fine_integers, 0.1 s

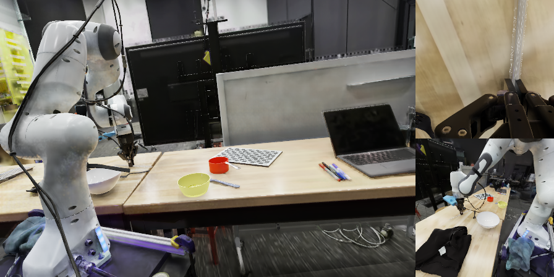R 537 233 12, 0 0 -100, 100 -4 0, 7. Camera -394 -567 395, 90 35 -25, 33 -93 -12
53679,23272,1232,22695,21709,-77,728

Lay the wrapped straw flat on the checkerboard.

54176,23660,619,22742,21752,-66,12
